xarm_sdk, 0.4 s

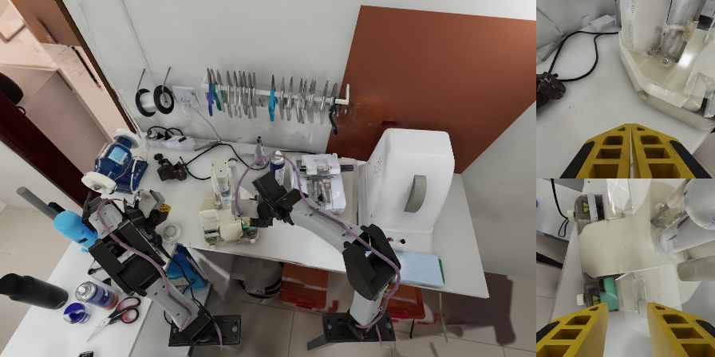R 321 93 141, 23 53 -82, 96 3 28, 31. L 349 369 138, 57 -65 -50, -76 -65 -2, 0. Camera -91 49 1000, 54 -2 -84, -2 -100 0
right.set_servo_cartesian([321.4, 93.4, 140.5, 160.9, -30.2, 101.5])
right.set_gripper_position(283)
left.set_servo_cartesian([349.0, 368.6, 138.0, -177.2, -60.2, -51.9])
left.set_gripper_position(0)

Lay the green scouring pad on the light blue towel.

right.set_servo_cartesian([302.4, 83.2, 106.3, 166.1, -20.6, 103.5])
right.set_gripper_position(310)
left.set_servo_cartesian([346.6, 366.1, 137.2, -180.5, -61.7, -48.4])
